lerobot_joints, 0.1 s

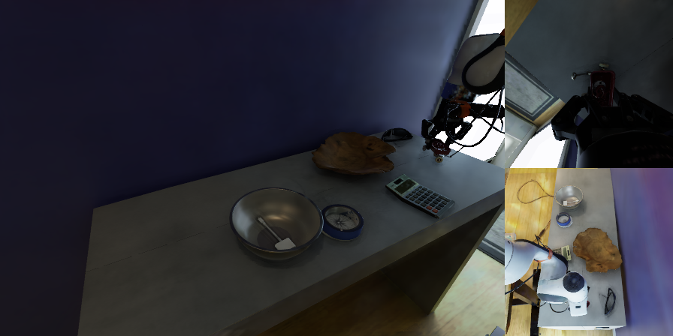R joints -35 27 12 -135 -18 162 37, 470 -174 37, 0 -1 -100, 69 72 -1, 50. Camera 138 763 436, 74 -43 -53, -51 -86 -2
{"j1.pos": -35.2, "j2.pos": 26.6, "j3.pos": 12.3, "j4.pos": -134.9, "j5.pos": -17.6, "j6.pos": 161.5, "j7.pos": 36.8, "grip.pos": 57}

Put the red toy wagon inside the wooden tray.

{"j1.pos": -40.5, "j2.pos": 14.9, "j3.pos": 19.2, "j4.pos": -140.0, "j5.pos": -10.8, "j6.pos": 155.0, "j7.pos": 32.6, "grip.pos": 12}
